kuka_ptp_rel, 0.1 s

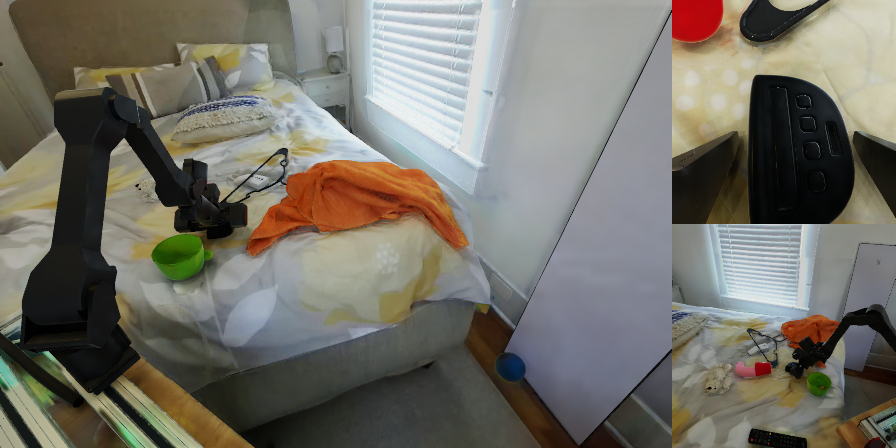R joints 35 140 68 19 1 0, 285 -412 17, 33 -50 -80, -82 -57 1, 86. Camera -428 26 535, 47 -66 -58, -84 -53 -8

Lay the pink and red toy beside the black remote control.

PTP_REL {A1 -0.20, A2 -0.25, A3 -0.13, A4 -0.26, A5 -0.25, A6 -0.09}
